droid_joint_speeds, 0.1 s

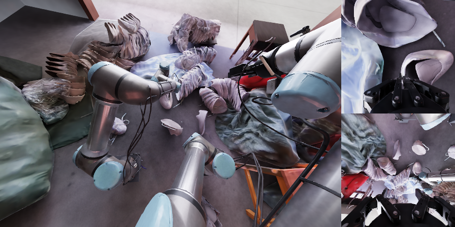R joints 45 -127 111 -94 -70 -41, 370 -323 616, 47 1 -88, 0 100 1, 87. L joints 57 -36 80 -137 -88 -112, 694 -14 81, 5 1 -100, -98 20 -5, 6. Camera 84 2 953, 35 -6 -93, -7 -100 3

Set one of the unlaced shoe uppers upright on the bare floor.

[0.00, 0.00, 0.00, 0.00, 0.00, 0.00, 0.00, 0.00, -0.09, 0.00, 0.09, 0.00, 0.00, 1.00]
